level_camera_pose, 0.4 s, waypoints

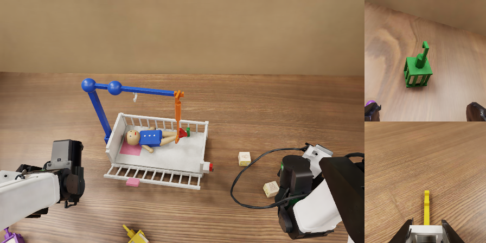R 327 657 355, 58 35 73, 78 0 -62, 22. L -430 594 246, -94 33 6, -3 -25 97, 64. Camera 703, -3 80 61, 100 4 0
R582664339558535573578500438022 L393649311406533506497475597064

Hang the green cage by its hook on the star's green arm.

R582664339558534574578500438010 L383656315406533492486485598065
